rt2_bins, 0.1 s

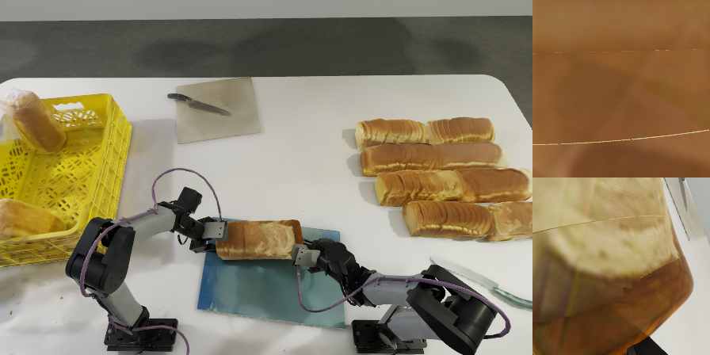R 250 -121 90, 69 56 -46, 66 -24 71, 4. L 264 154 44, -8 -57 -82, -100 5 6, 50. Camera -91 -23 1002, 54 2 -84, 1 -100 -2

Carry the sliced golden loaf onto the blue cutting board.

0 127 126 121 123 131 128 242 126 130 124 131 130 128 113
